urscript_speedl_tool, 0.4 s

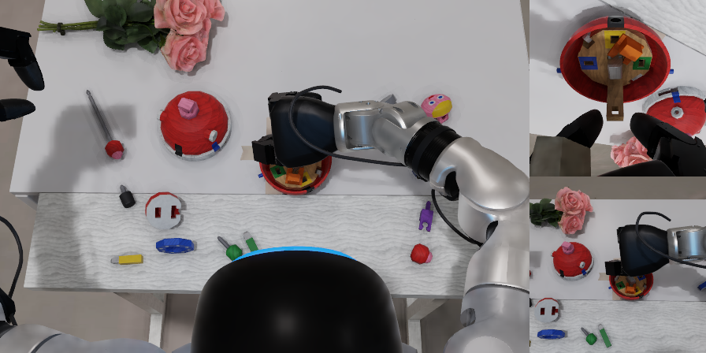R -16 755 344, -22 86 46, -91 0 -42, 25, tips -9 60 127, -13 94 124, -48 36 55. L -276 537 297, 61 79 -3, 36 -24 90, 13, tips 16 75 122, 16 94 127, 51 47 52. Camera 845, -6 93 35, 100 6 0

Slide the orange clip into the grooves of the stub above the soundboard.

speedl(in_tool([0.001, -0.003, 0.023, 0.00, 0.00, 0.00]), a=5) # right
rq_move(169) # right
set_thumb([0.000, 0.000, 0.000]) # right
set_index([0.000, 0.000, 0.000]) # right
set_middle([0.000, 0.000, 0.000]) # right
speedl(in_tool([0.000, 0.000, 0.000, 0.00, 0.00, 0.00]), a=5) # left
rq_move(215) # left
set_thumb([0.000, 0.000, 0.000]) # left
set_index([0.000, 0.000, 0.000]) # left
set_middle([0.000, 0.000, 0.000]) # left
